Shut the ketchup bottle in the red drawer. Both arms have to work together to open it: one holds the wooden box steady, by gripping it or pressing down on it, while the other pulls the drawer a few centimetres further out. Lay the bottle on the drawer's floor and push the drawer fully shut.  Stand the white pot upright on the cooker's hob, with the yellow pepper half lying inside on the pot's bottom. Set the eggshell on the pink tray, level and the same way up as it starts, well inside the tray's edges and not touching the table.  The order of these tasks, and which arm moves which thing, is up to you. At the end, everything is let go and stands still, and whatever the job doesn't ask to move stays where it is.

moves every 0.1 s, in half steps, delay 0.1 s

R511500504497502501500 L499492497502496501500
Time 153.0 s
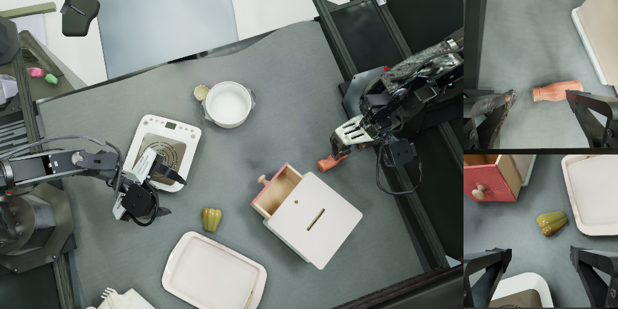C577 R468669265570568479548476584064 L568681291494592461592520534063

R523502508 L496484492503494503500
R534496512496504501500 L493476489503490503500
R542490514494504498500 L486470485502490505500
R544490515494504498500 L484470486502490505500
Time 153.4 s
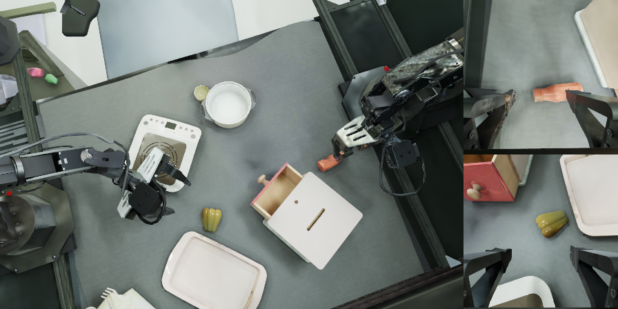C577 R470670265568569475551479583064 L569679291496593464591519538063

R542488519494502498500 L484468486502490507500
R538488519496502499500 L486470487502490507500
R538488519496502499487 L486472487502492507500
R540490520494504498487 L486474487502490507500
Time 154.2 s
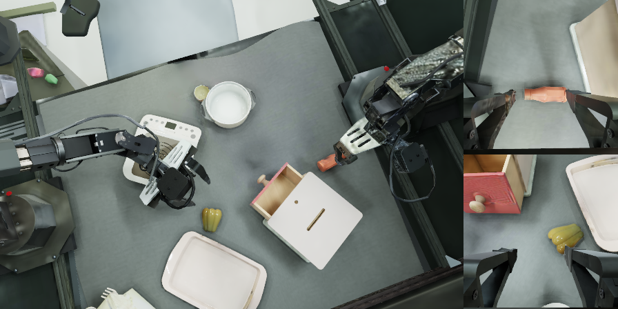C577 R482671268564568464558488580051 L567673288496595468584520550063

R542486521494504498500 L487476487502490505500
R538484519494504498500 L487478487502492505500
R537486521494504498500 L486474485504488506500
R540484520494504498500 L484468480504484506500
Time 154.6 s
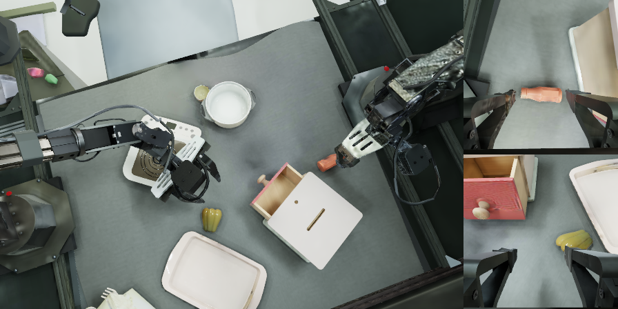C577 R487672269561568459562492578051 L566670287496595470581521555063

R542484521494504498500 L482464477506480506500
R534484518495502496500 L483468482504482506500
R526484517 L483468482506480508494
R519482517 L482468479506480508494
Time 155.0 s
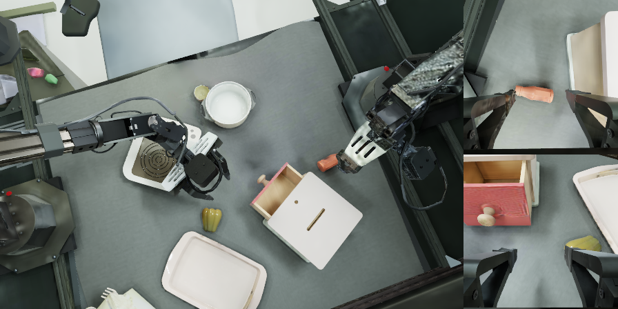C577 R492672271559567455564495577051 L564666284497596474574520564061

R518480515499498496500 L481466475508476509500
R514480513 L486472480504482506500
R514480513 L484472480504482506500
R516482516499498496500 L482470479506480506500
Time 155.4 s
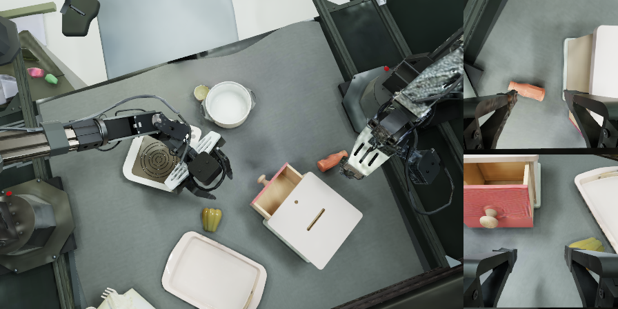C577 R493672271559566454564496577051 L563662281498597477566518573058

R516482514 L479466474506476506500
R514482515 L484474480504482506500
R514480513 L484474480504482506500
R516480514501498496500 L482472477504478506500
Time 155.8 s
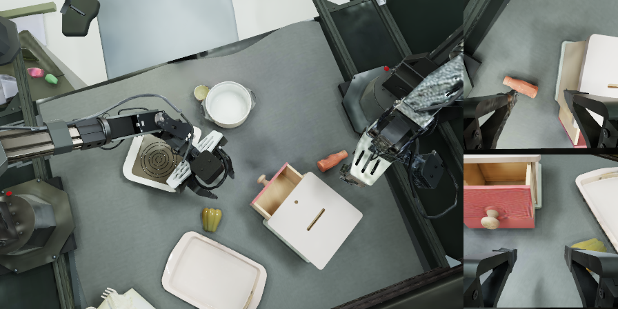C577 R494672271559566453565496576051 L561660279498598481558516580058

R516482514 L480468472506474506500
R514482513 L484474480502484505500
R513482511499500496500 L484476478502484505500
R515480512 L481474475504480506500
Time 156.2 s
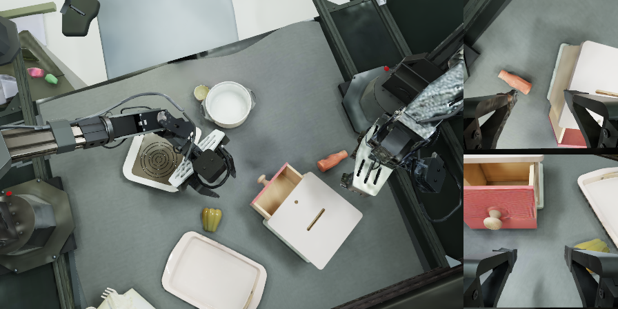C577 R495673272559566453565497576051 L559657275499599485548513587058

R516480514 L479470469506476506500
R514478515 L482474477502482505500
R513482513 L482478477503482503500
R514480513 L479478474503480503500
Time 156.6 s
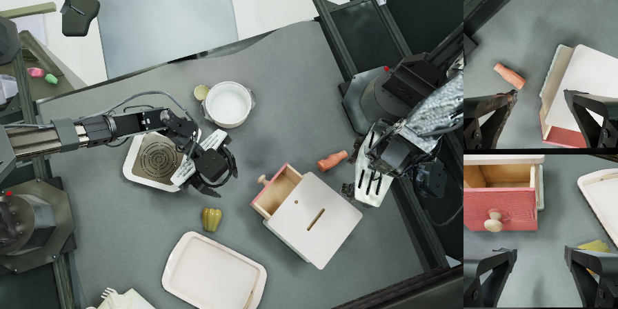C577 R496673272558566452566497575051 L558655272500599489538510592058

R516482514 L477474469505478504500
R516480514499498496500 L482476473502482505500
R514480513 L482480473502484505500
R514480513 L482484473503482503500
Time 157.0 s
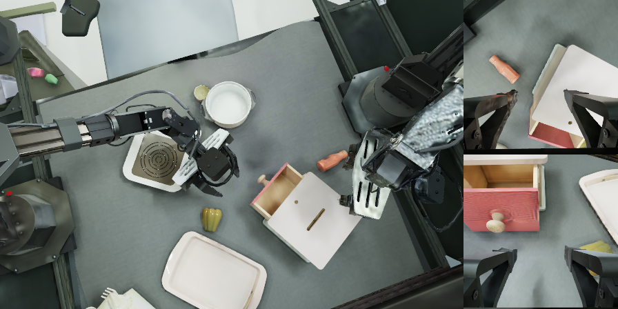C577 R497673272558565452566498575051 L555653268500600494527506596058

R513480513 L480484472501482503500
R513480513 L479484474501484504500
R513478513 L483484475501486504500
R513478513 L486486480501490504500
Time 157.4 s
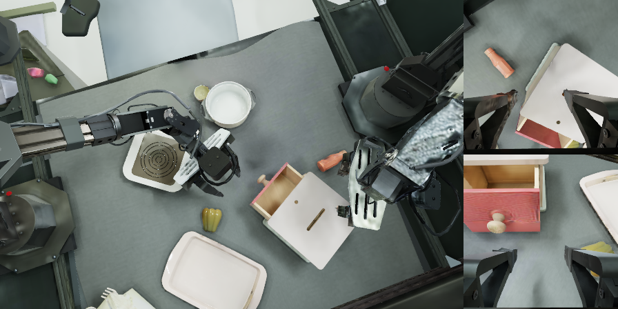C577 R497673272558565451566498575051 L553653264501600497518503598058

R511480512 L488488481499490504500
R513478513 L487490483499490504500
R513480513 L487490483499492504500
R513480513 L487490483499492504500
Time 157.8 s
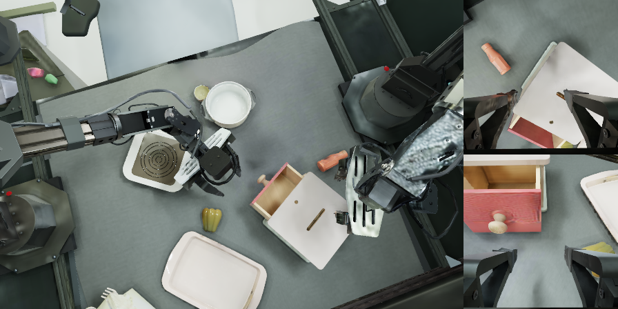C577 R498673273558565451566498575051 L552654262501600498514502599058

R511480510 L489490483499492504500
R511478510 L488488485499494504500
R511478510 L488488485497494503500
R511478510 L490488486497494503500
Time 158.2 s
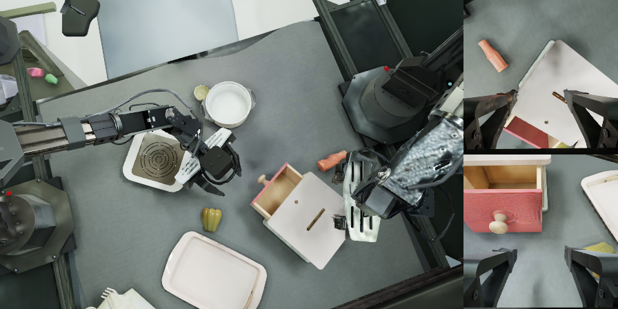C577 R498673273558565452566498575051 L551655261501600499511500599058

R511480510 L490488486497494503500
R511478510 L489488488497494503500
R511478510 L490488486497494503500
R511480510499500496500 L488488485497494503500
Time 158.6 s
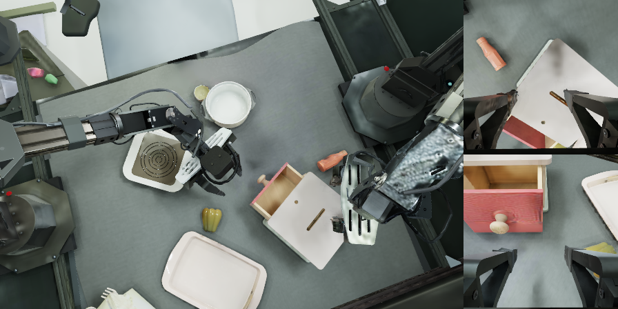C577 R498673273558565452566498575051 L550655260501600500509500600058

R511480510 L490488486497494503500
R509480511 L490488486499494504500
R510478514 L490488486499494504500
R510478514 L490486486497494503500
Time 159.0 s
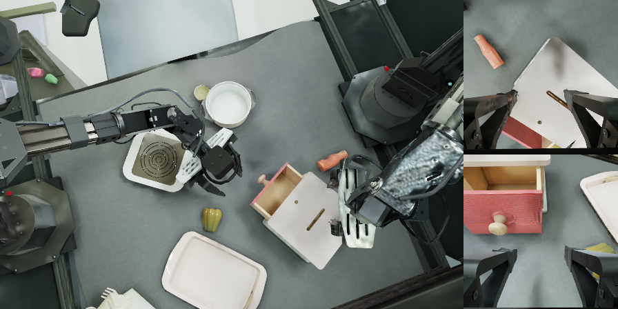C577 R498673272557565450567498575051 L549656258502600501507499600058

R511480512 L491486489497494503500
R511480512 L492484491497496503500
R511480512 L494484494
R511478512 L494484494496498505500
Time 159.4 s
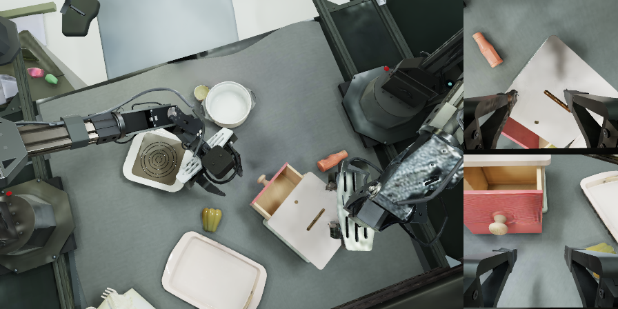C577 R498673273557565450567499575051 L549656258502600501506498600058

R509478511 L494484494496498505500
R509478511 L496484494497498503500
R509478511 L496484494
R511478512501496496500 L494484494494498504500
R509478511 L494482494494498504500
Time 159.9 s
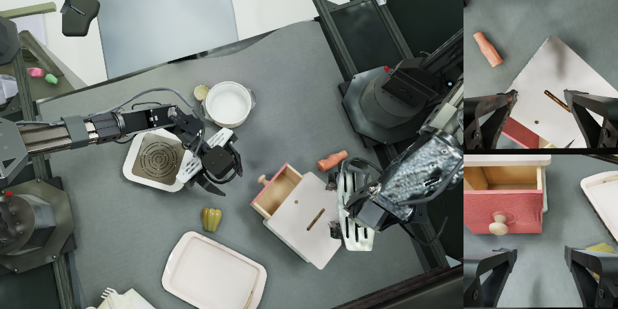C577 R498673273557565450566499575051 L549656258502600502505498600058

R507480511 L494484494
R507480511502498494500 L496484494
R508480509 L496482494
R508480509 L495484496
R508480509 L496484494
R508480507 L495484496
R508480507 L495484496
R506484506 L495484496
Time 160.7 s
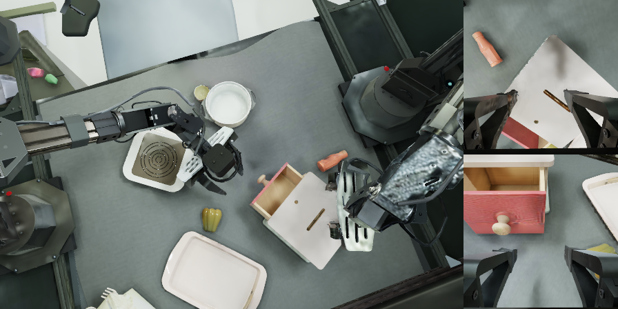C577 R499672273558565451566498575051 L549656257501600501505498600058

R502486505 L495484496
R503488503 L495484496
R503488503 L495484496
R501492503 L497486497
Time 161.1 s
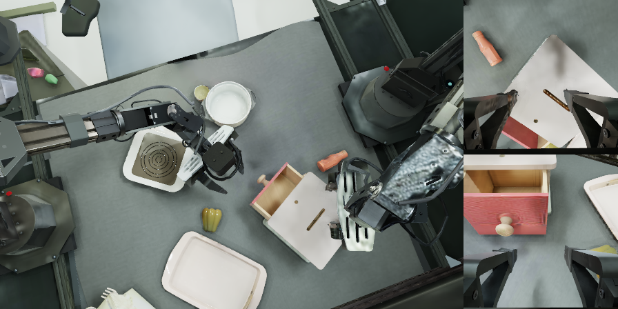C577 R499672274559564451565498576051 L549655257501600500504500600058

R501492503 L497492497
R502490501 L498496499
R502490501
R502492501
R502492501
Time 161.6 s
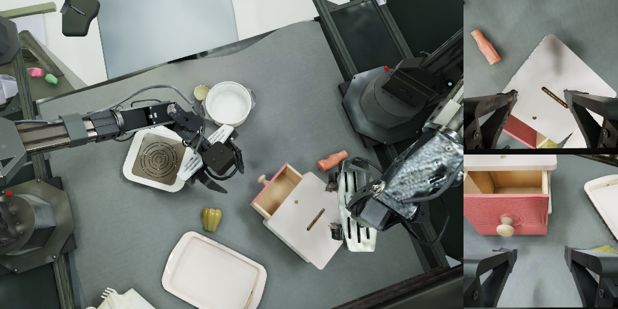C577 R499671274559564451565498576051 L548655257500600500504500600058

R502494501
R502494501
R500496500
R500494500
R502494501
R502496501
hold
R502496501
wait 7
R509496503 L498504499
R521492507 L500510500
R528492510 L500514500
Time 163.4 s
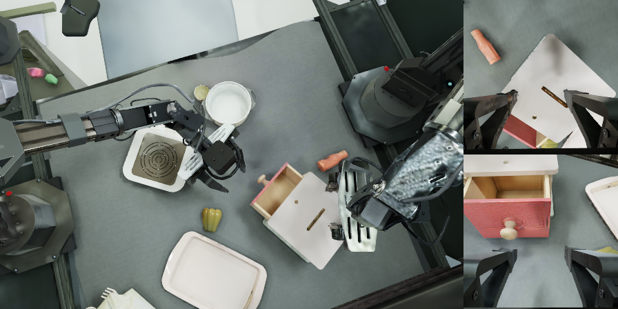C577 R501668275560564452565495576051 L548654256499600499504501600058

R526502509 L501520503
R526514509 L502522505
R526522509 L502524505
R526528509 L502524505
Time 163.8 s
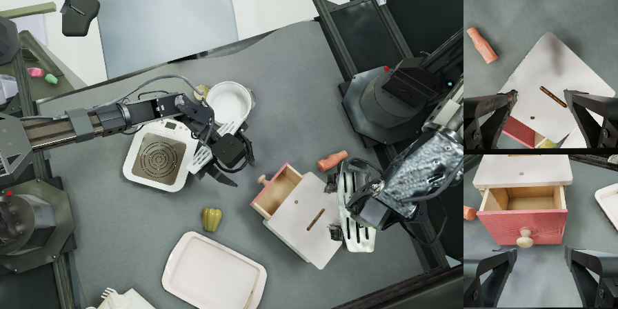C577 R506667278561563452565494576051 L548656256499600498504502600058

R525526507 L502524505
R523526506499498504500 L504522506
R520524505 L504522506
R518526498 L502526505
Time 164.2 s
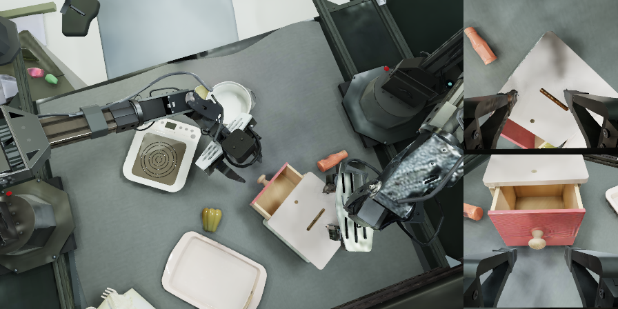C577 R510669280561563453565494576051 L548658256499600498504502600058

R517528493 L502530505505500498500
R512530489 L502528505
R511526487 L504524506
R510524482 L504520506
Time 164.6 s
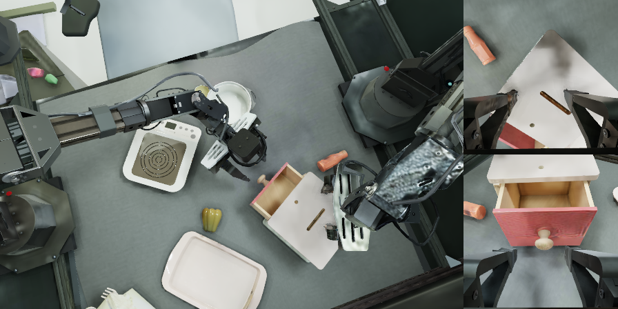C577 R512671281561564453564494576051 L548660256499600499504501600058

R512522483 L504518506
R510522482 L504518506
R508522484 L504518506
R509520486 L505518504
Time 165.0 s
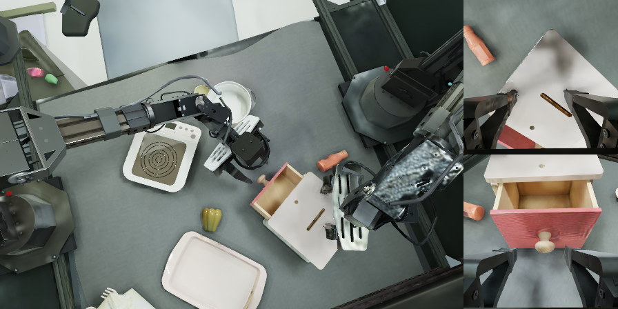C577 R514672280561564453565494576051 L548661256499600499504501600058

R507520486 L504516506
R505518487 L504520506
R507518486 L504522506
R507518486 L505524504
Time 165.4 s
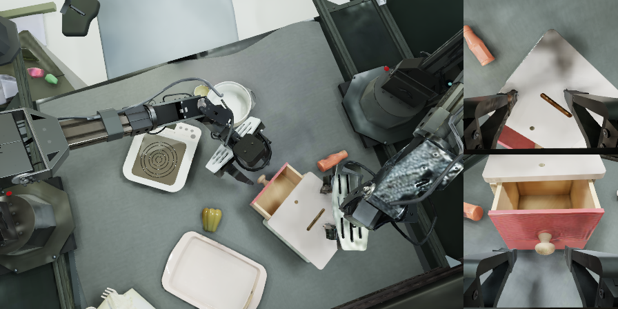C577 R514673279561564453564494576051 L548661256499600498504502600058

R507518486 L504524506
R506520483 L505522504
R505518487 L505522504
R505520485 L504522506
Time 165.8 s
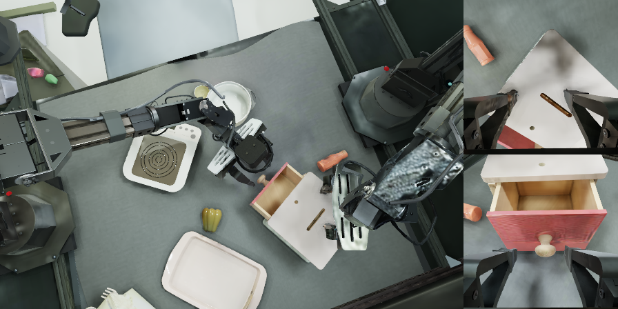C577 R515674278561564453564494576051 L548661256498600498504502600058

R505520485 L504522506
R505518487 L504522506
R507516486 L505522504
R507518486 L505522504
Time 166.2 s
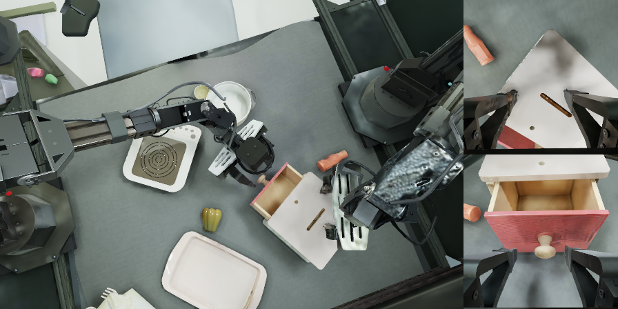C577 R516675278561564453564495576051 L548661256498600498504502600058

R505518487 L505522504
R503516486 L505522504
R502514488 L505522504
R501514490 L505522504
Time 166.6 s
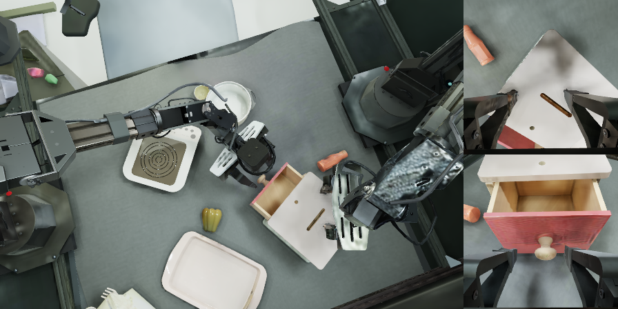C577 R516675278561564453564494576051 L548661256498600498504502600058

R502514488 L505522504
R502514488 L505522504
R502514488 L505522504
R501510492 L505522504
R500506494 L505522504
R501504498 L505522504
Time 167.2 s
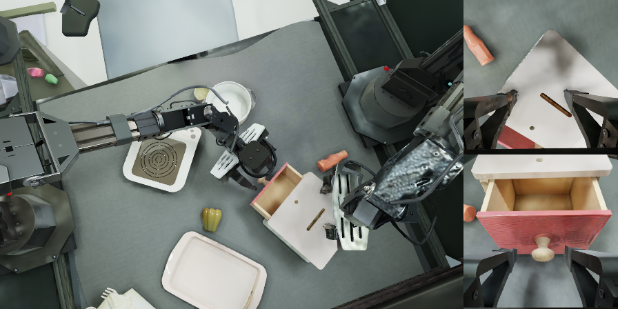C577 R517677276560564452565496576051 L548661256498600498504502600058

L505522504
L505522504
L505522504
L505522504
L505522504
L505524504
R500498500500500500460 L505524504
R500500500500500500460 L505522504
R499502502500500500463 L504524506
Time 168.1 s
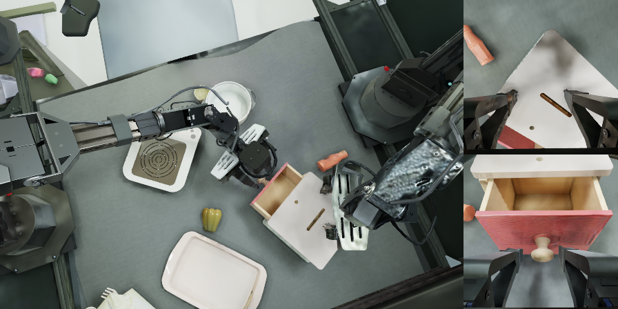C577 R517677276560564452565496576025 L548661256498600498504502600058

R499500504500500500476 L505524504
R499500504500500500476 L505524504
R499500504500500500476 L504524506504500495500
L505524504
R501500504 L504524506504502495500
L507524504504500495500
R499500504 L507524504504500495500
R498500506 L507524504504500495500
R498500506 L507524504504500495500
R498500506 L507524504504500495500
R498500506 L507524504504500495500
L507524504504500495500
L507524504504500495500
L507524504504500495500
L507524504504500495500
L507524504504500495500
R487500513 L507524504504500495500
R475500523 L507524504504500495500
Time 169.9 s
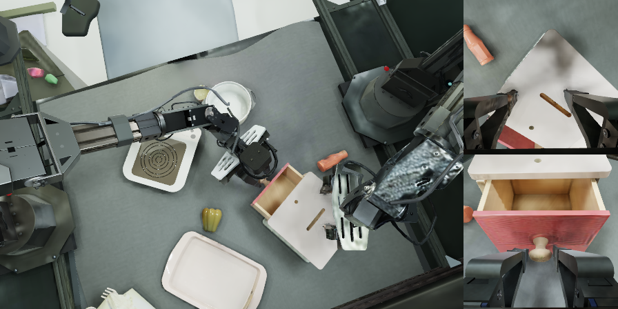C577 R517677276560564452565497576025 L548661256498600498504502600058

R466500531 L507524504504500495500
R464500532 L504524506504502495500
R466500531 L506524506504502495500
R472502526 L506524506506502496500
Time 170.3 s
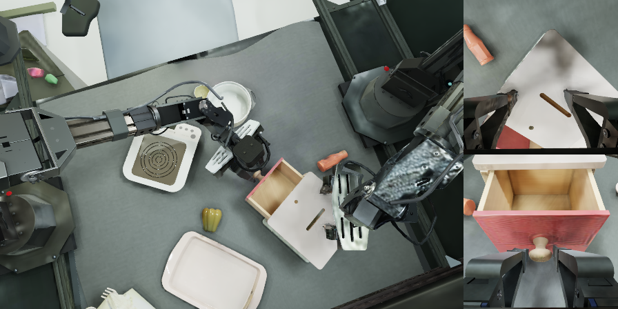C577 R513677280559564451566497575025 L548661256498600498504502600058

R479502518 L506524506504502495500
R481502519 L507524504504500495500
R479502518 L507524504504500495500
R476502519 L506524506504500495500
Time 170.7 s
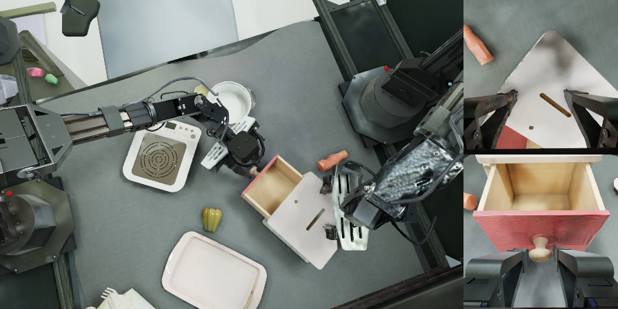C577 R511677281559564451566497575025 L548661256498600498504502600058

R476502521 L506524506504500495500
R478502520 L506524506506502496500
R483502513 L505524504504502495500
R488500511 L507524504504500495500
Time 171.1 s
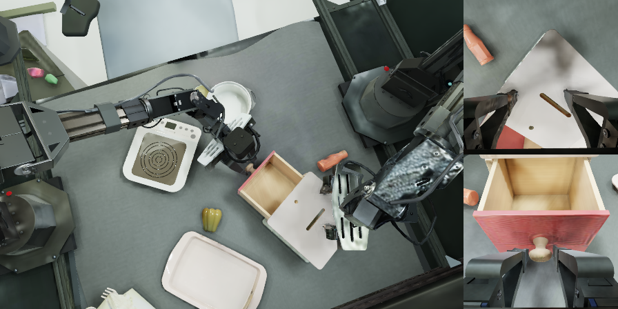C577 R509677283559563451566497575025 L548661256498600498504502600058

R489500509 L506524506506500496500
R490500509 L506524506506500496500
R490502509 L506524506504500495500
R490500509 L506524506504502495500
R490500509 L506524506504502495500
R490502509 L505524504504500495500
R492500506 L505524504504500495500
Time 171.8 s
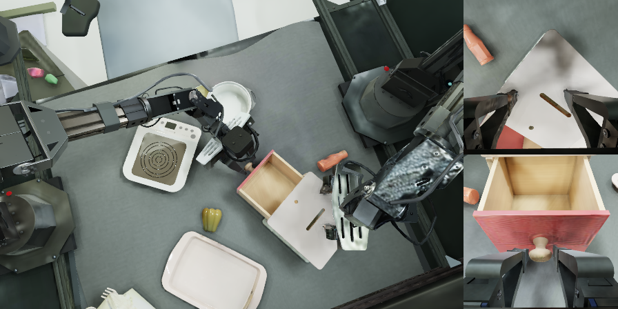C577 R508677284560564451566497575025 L548661256498600498504502600058

R494500504 L506524506506502496500
L506524506506502496500
L507524504504500495500
L506524506504500495500
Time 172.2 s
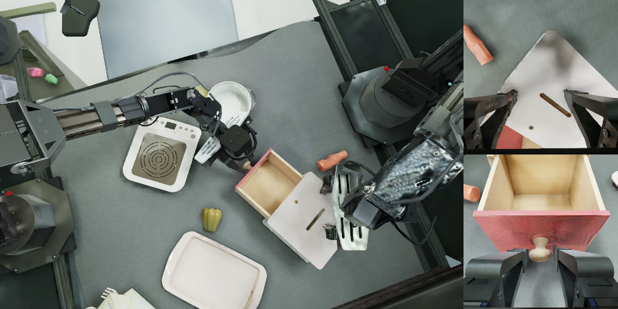C577 R507677284560564452565497576025 L548661256498600498504502600058

L506524506504502495500
L506524506504500495500
L507512504504500495500
L504500506504500495500
L506490506506502496500
L505480504
L500478500
L500474500500498500500
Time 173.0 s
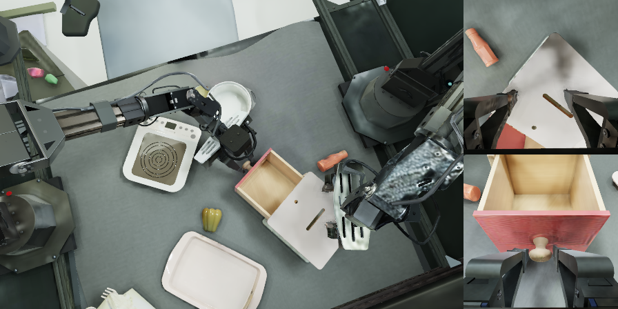C577 R507677284560564452565497576025 L548660257500600501504499600058

L501468503
L501472503
L502480505497496501500
L506486508498494499500
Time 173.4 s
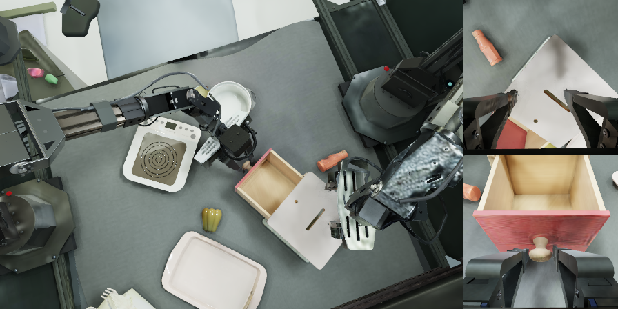C577 R507677284560564452565497576025 L549655258500600500503500600058

L509490518500490500500
L514498526500488500500
L518504534501488498500
L514506528503492499500
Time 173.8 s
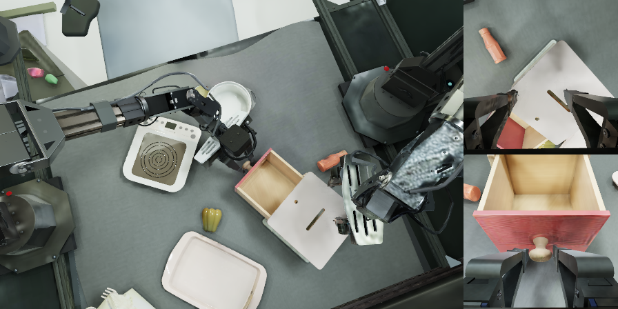C577 R507677284560564452565497576025 L551653261499600499495501600058

L514512526503490499500
L516516529503486499500
L516520533501484498500
L516520533501486498500
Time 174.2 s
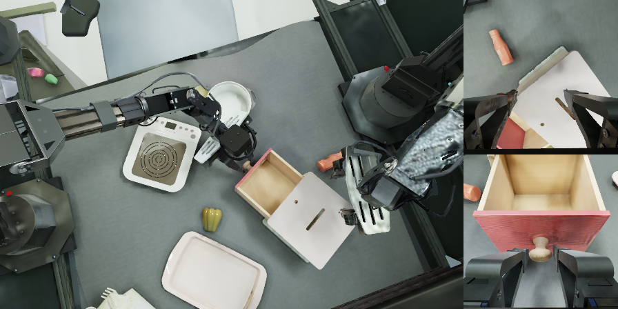C577 R507677284560564452565497576025 L553655265499600499486501599058

L516520533503488499500
L517522531503486499500
L517524529503484499500
L517526531503484499500
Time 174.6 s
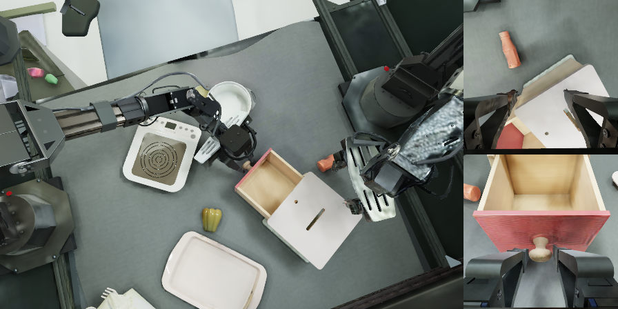C577 R507677284560564452565497576025 L556657269499600499477501597058

L517526531503484499500
L515526530503486497500
L513528530503488497500
L516530529503490497500
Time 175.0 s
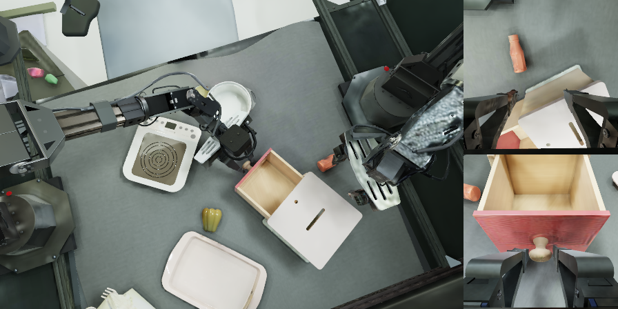C577 R507677284560564452565497576025 L558660273499600499467501594058

L516532529503490499500
L516532529503488499500
L516532529503488497500
L514530528503490497500
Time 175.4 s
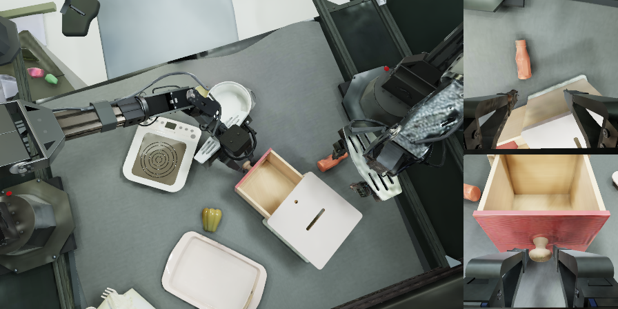C577 R507677284560564452565497576025 L560663277498600498461501592058

L513528524503492497500
L512526521
L511526518
L509526518
